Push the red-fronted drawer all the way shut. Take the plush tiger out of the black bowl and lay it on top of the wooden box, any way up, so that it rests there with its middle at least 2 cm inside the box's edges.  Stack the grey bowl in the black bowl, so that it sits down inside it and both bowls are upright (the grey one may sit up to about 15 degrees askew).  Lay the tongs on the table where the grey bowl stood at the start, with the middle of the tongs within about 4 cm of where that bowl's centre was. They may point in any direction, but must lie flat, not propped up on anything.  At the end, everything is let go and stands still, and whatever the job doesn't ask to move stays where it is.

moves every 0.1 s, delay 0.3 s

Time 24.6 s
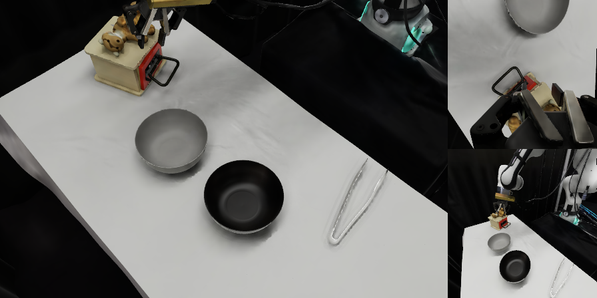C556 R459663429478596485418474449044e568533447

R492521457510484495500
R492520459509485495500
R493521457509485495500
R493522456509484495500
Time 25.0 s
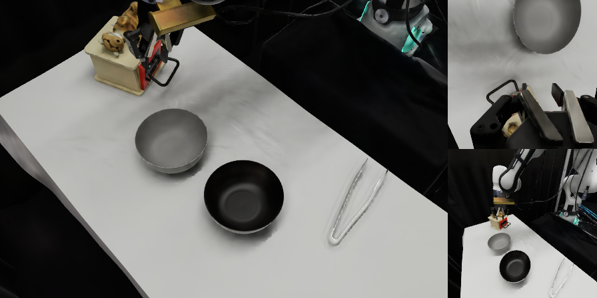C556 R463667416486599491428483433044e566536441

R493521458509485495500
R494522455509484495500
R494523452509483494500
R494522454509484495500
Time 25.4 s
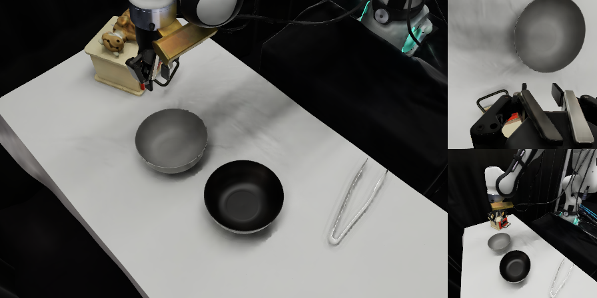C556 R465670406491600496437491423044e564540436

R495523452509483495500
R495524451509482495500
R496524453508483494500
R496524451508482494500
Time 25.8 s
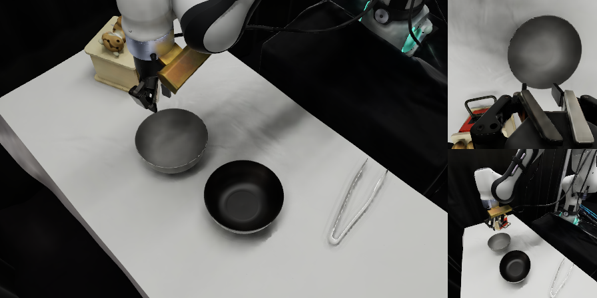C556 R467674393496600505451503413044e562545428

R495524454508482494500
R495523457507483494500
R494522464506486495500
R494520469504487496500
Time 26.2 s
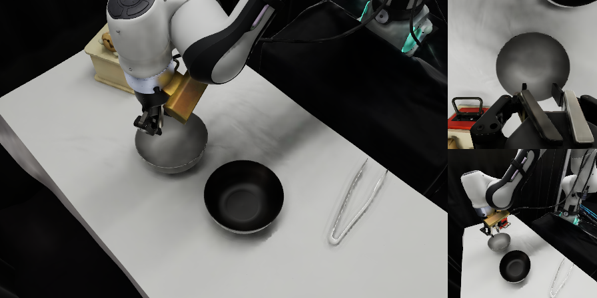C556 R469676383500599512463511408044e561551422

R494519473504489496500
R496517476503490496500
R496516478503491496500
R496516480502491496500
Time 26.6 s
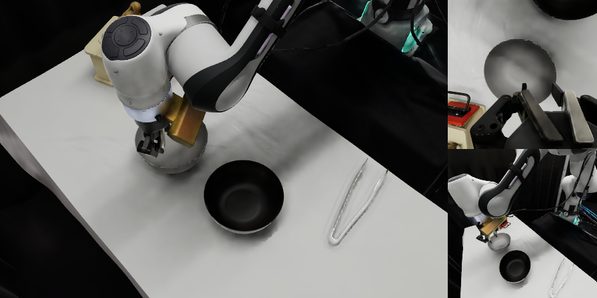C556 R470679375501598518474518405044e559557417

R497516481502492496500
R497516481501492496500
R498516481501492496500
R498516483501493497500
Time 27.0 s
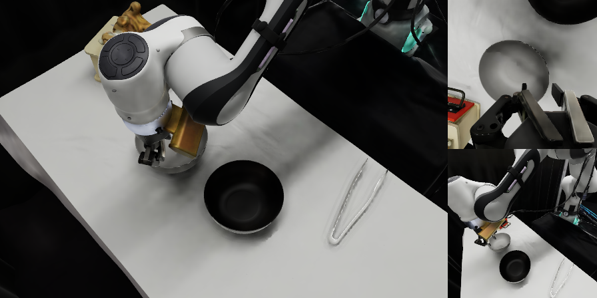C556 R470680371502598521480521404044e558561415

R498515486501494497500
R498515489501495497500
R498514490500496497500
R498513491500496497500
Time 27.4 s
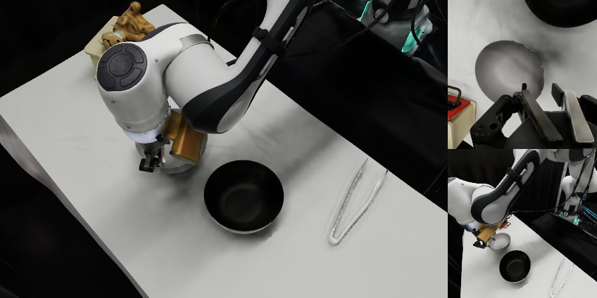C556 R470680368502597523483523404044e557563413

R498513491500496497500
R497512491499497498500
R496509492
R496504493
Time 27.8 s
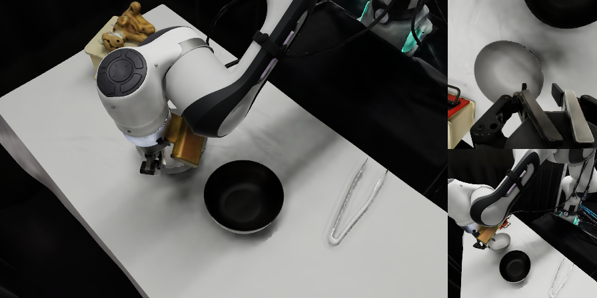C556 R470681368502597524485524404044e557565412

R497498495
R498495497
R501495498
R503497499
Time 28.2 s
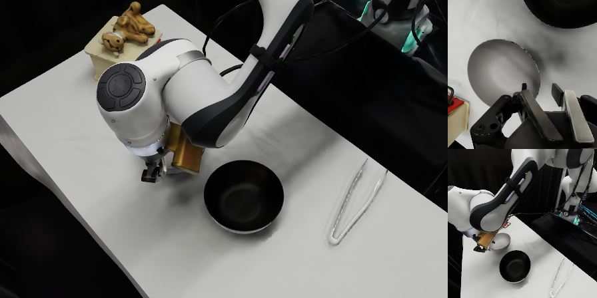C556 R469685366503597524488524404044e556569411

R505498500
R506499500
R505499501
R504498501
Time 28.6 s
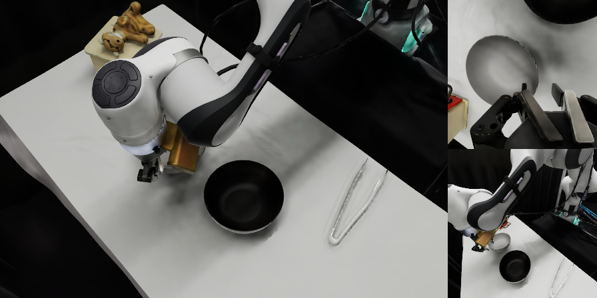C556 R468684366502597523488523404044e555569412

R504498502
R503498502
R503498502
R503498502
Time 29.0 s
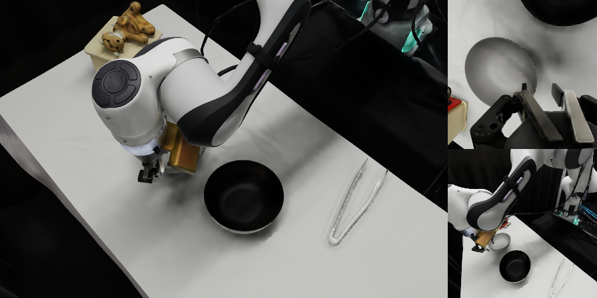C556 R468685365503597523487523403044e555569412

R503498502
R502499501
hold
hold
hold
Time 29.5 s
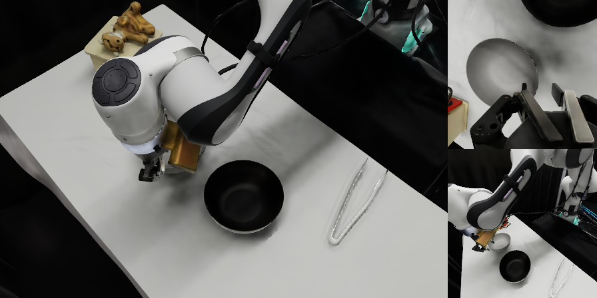C556 R469684366504597523487523403044e555568412

hold
R498501500
R498501500
R498501500
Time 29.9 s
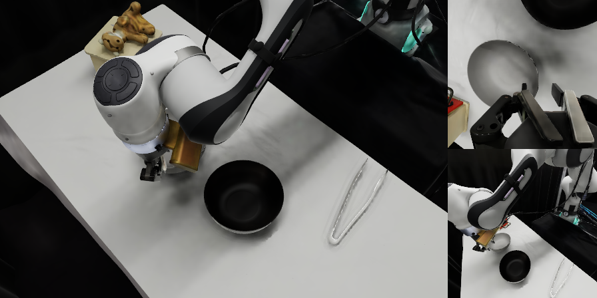C556 R470684366504597523488523403044e556568412

R498501500
R498501500
R498510501
R499518502
R499523503
R499521502
R498520501
R497519500
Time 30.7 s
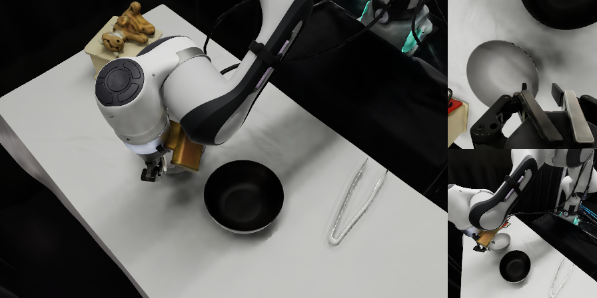C556 R470685366504597523488523403044e556568412

R496518499
R496517499
R496517499
R496517500
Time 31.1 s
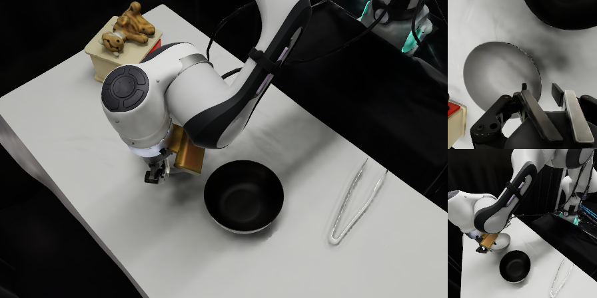C556 R471689367503597523488523403044e555569411

R496517500
R496514500
R495512499
R495509499
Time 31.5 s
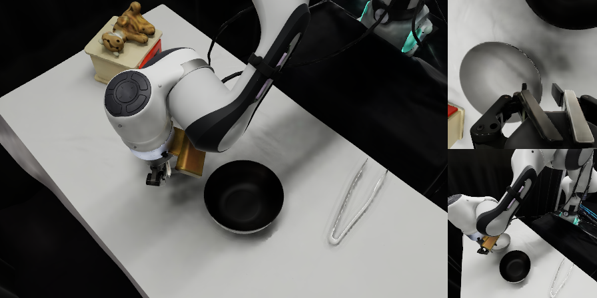C556 R471692368503597523488523404044e555570411

R495508498
R495507498
R495507498
R495507498500500500460
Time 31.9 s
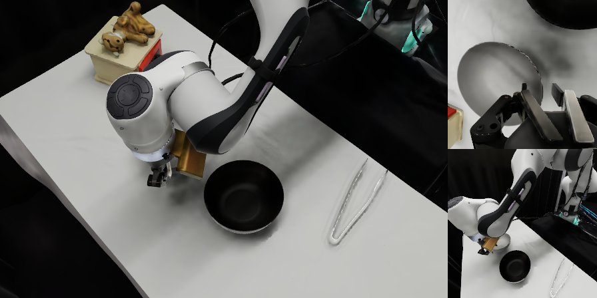C556 R471694368503597523488523404044e555571411

R496505498500500500460
R496503497500500500460
R496501496500500500473
R498499496500500500490
R500500498
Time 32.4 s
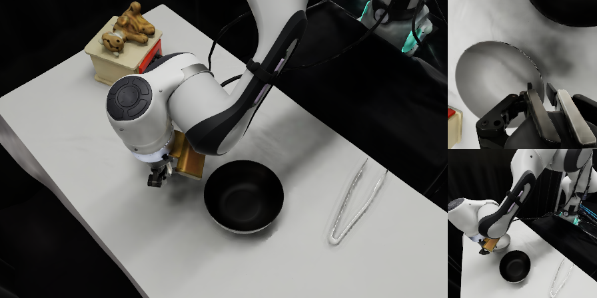C556 R470695369503597523488523404018e554572411

hold
R502501500
R502501500
R502500500
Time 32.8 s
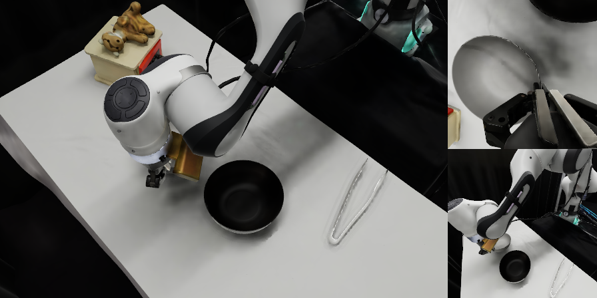C556 R469695368503597523488523403004e554573411

R502500500
R502500500
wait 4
R503485500500496500496
R505471499500492500496
R522458489500487500496
R539446482500482501496
R549444483502481501496
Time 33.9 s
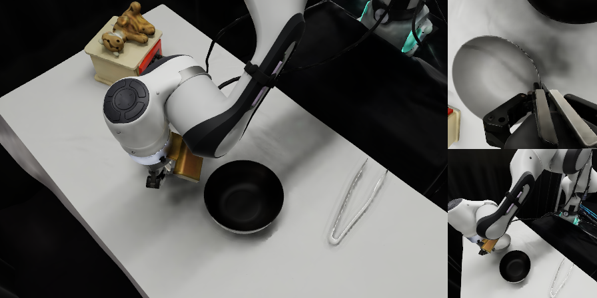C556 R470695367503597523489523403004e554572410

R553448487503481501496
R551454493503481501496
R538465503503485502496
R535471504503485502496
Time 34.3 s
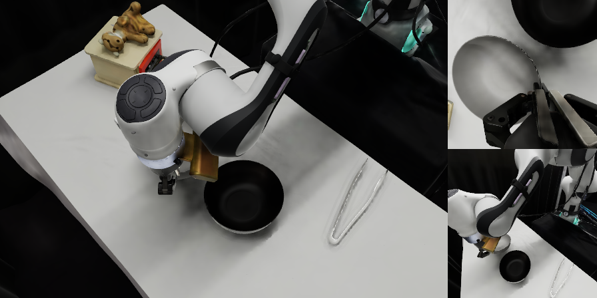C556 R479684356501598521504521402004e560565410

R535475502502484502496
R538476497502482503496
R532478498501485503496
R534481496501485503496
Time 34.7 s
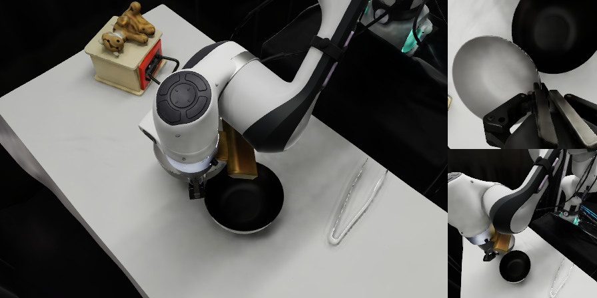C556 R489678353499598522515522404004e566557411

R536484495501484503496
R538486493500482503496
R531488497500484504496
R533491496500484504496
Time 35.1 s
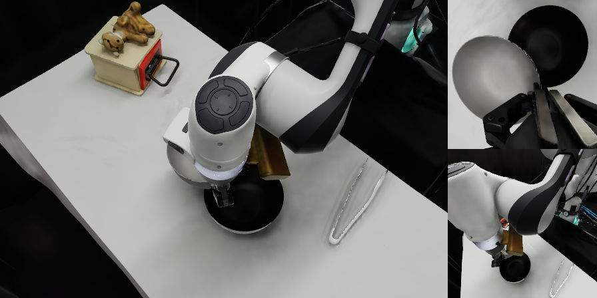C556 R500675347497598522527522406004e571553411

R534494496501484504496
R537496493501483503496
R530495496500486503496
R528502496500484503496
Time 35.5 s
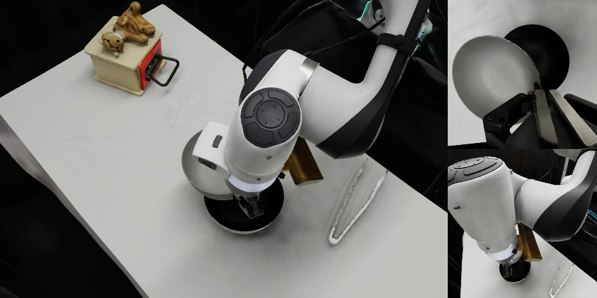C556 R510676342494598521539522411004e575550411

R524506498500482504496
R523509499500482504496
R517507501500485503496
R509509503500488503496
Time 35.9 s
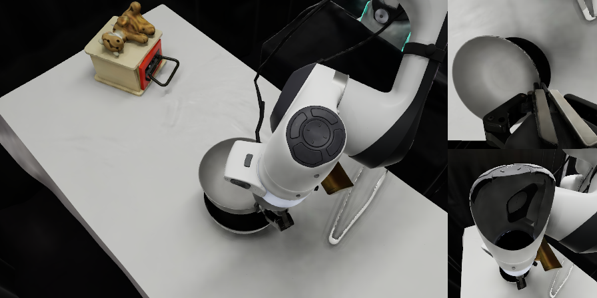C556 R520679337491598520550521416004e579550409

R501510506500490503496
R495512507500491504496
R494513507500492504496
R494511506500493503496
